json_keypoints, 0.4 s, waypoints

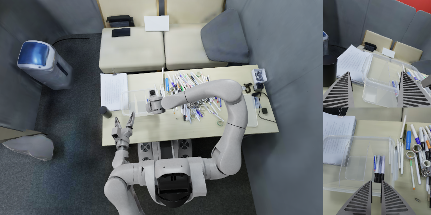R 414 86 192, 31 12 -94, 16 -98 -8, 23. L 354 272 207, 93 3 -37, 15 -94 31, 119. Camera 33 34 1272, 32 -1 -95, -6 -100 -1
{"right": {"points": [377.2, 71.1, 305.1, 410.8, 107.2, 193.7, 417.8, 65.0, 190.3]}, "left": {"points": [242.2, 268.2, 251.1, 364.4, 206.6, 228.9, 343.2, 337.0, 185.8]}}

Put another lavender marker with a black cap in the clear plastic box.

{"right": {"points": [357.7, 36.8, 310.3, 395.0, 70.2, 199.2, 400.5, 27.5, 196.6]}}
